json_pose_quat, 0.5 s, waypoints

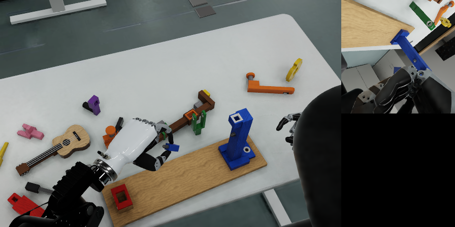R 320 -162 208, 17 91 37, 93 -3 -37, 32, tips -46 122 179, -51 176 197, -52 124 145, -72 130 134, -91 136 124. L 385 65 146, -19 -88 -44, 70 -43 56, 13, tips 52 117 185, 55 168 195, 55 125 144, 76 130 135, 96 133 126. Camera -14 172 858, 56 -15 -82, -26 -97 0
{"right": {"position": [0.320, -0.162, 0.208], "rotation": [0.646, -0.495, -0.264, -0.517], "gripper": 0.032, "thumb": [-0.046, 0.122, 0.179], "index": [-0.051, 0.176, 0.197], "middle": [-0.052, 0.124, 0.145], "ring": [-0.072, 0.130, 0.134], "little": [-0.091, 0.136, 0.124]}, "left": {"position": [0.385, 0.065, 0.146], "rotation": [0.450, 0.799, 0.283, -0.279], "gripper": 0.013, "thumb": [0.052, 0.117, 0.185], "index": [0.055, 0.168, 0.195], "middle": [0.055, 0.125, 0.144], "ring": [0.076, 0.130, 0.135], "little": [0.096, 0.133, 0.126]}}

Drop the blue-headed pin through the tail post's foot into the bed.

{"right": {"position": [0.304, -0.075, 0.207], "rotation": [0.763, -0.462, -0.162, -0.423], "gripper": 0.038, "thumb": [-0.046, 0.123, 0.179]}, "left": {"position": [0.374, 0.071, 0.190], "rotation": [0.589, 0.698, 0.296, -0.279], "gripper": 0.000}}
